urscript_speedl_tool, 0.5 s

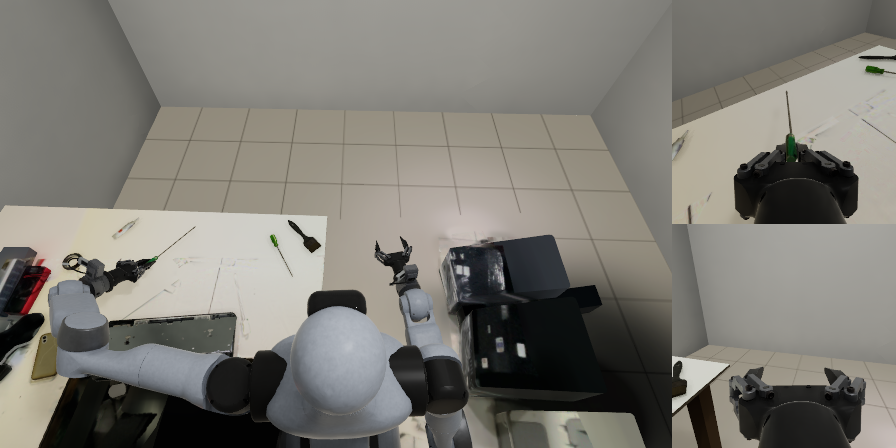R 182 1143 691, -17 23 96, 98 0 18, 90. L -679 1166 615, 37 61 70, 85 8 -52, 15. Camera 1266, -1 83 55, 100 1 0

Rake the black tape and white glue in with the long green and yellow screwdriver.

speedl(in_tool([0.000, 0.000, 0.000, 0.00, 0.00, 0.00]), a=5) # right
rq_move(0) # right
speedl(in_tool([-0.040, -0.097, -0.100, 0.16, -0.23, 0.02]), a=5) # left
rq_move(255) # left
